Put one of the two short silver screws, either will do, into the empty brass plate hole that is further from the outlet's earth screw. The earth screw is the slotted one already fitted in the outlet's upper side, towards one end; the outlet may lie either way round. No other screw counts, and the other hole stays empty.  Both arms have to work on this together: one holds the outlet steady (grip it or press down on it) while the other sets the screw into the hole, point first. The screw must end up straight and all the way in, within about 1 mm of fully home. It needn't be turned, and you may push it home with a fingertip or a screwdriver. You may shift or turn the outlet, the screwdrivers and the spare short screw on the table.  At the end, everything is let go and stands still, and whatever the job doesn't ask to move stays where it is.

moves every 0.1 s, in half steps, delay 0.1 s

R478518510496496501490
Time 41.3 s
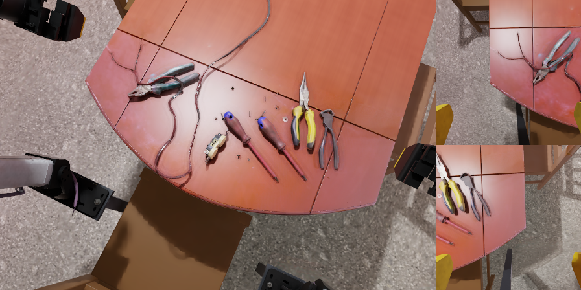C574 R587623274517590540590503457094 L425620349517588543592502460094

R455536518492492503490
R435552525489488504495
R452532515494494502500
R456526514496498501490
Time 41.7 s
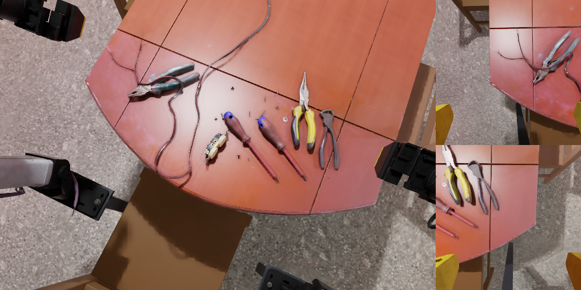C574 R580630278511593536593503464085 L425620349517588543592502460094

R455528516497498499490
R439542520494496500494
R454530514
R459528515496500501490
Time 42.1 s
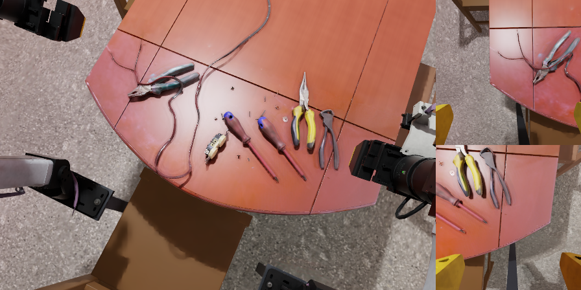C574 R571636281508594532595502469075 L425620349517588543592502460094

R455532518494498500490
R442548523490494501495
R455538516492496501500
R460542519492500501490
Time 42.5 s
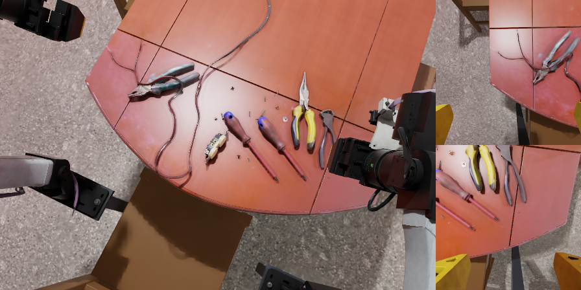C574 R563642284506595529597502474066 L425620349517588543592502460094

R456542520492500501490
R441552525488494502494
R457542517490498501500
R458544519490498501490
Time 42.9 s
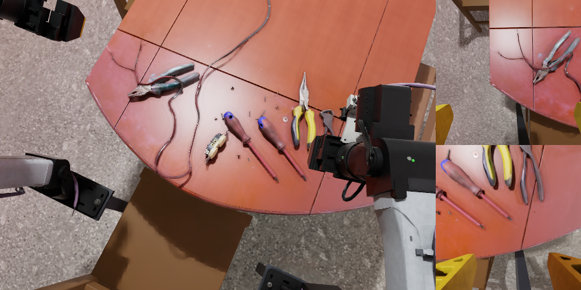C574 R554648288504597525598502478056 L425620349517588543592502460094

R454544519489498500490
R438554524487494500495
R455544516489496500500
R459544515489498500490
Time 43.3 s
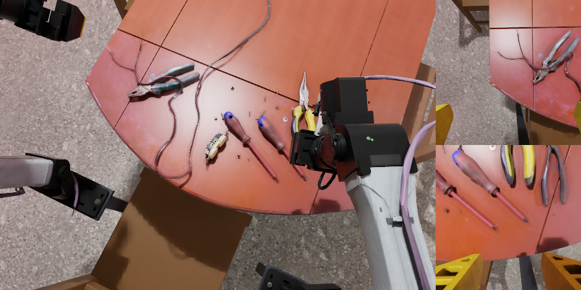C574 R546655292502598520599502483046 L425620349517588543592502460094

R455544516489498500490
R441554519485494499495
R454544514489496500500
R457540515489496500491
